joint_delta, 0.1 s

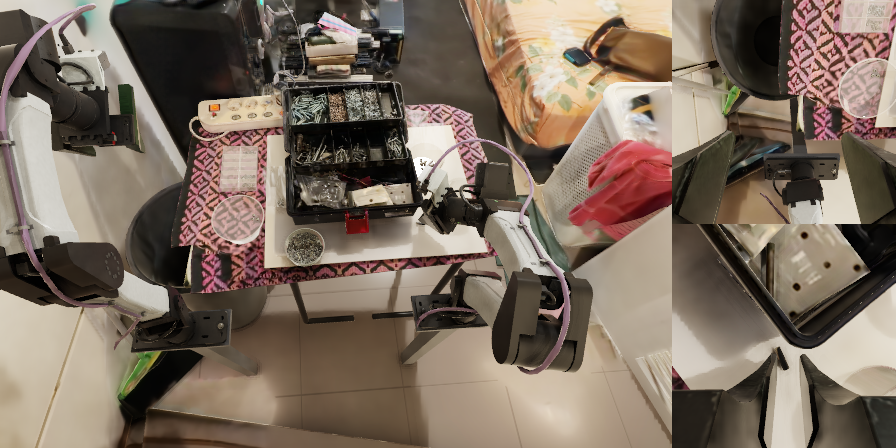R joints -11 55 22 -25 -42 -54, 219 -258 35, 51 59 -63, 80 -59 9, 18. L joints 11 85 110 -88 5 10, 269 352 287, 46 -1 -89, -1 -100 1, 87. Camera -199 -20 836, 46 -3 -89, -7 -100 -1

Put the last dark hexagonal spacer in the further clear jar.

R509498481516518517501
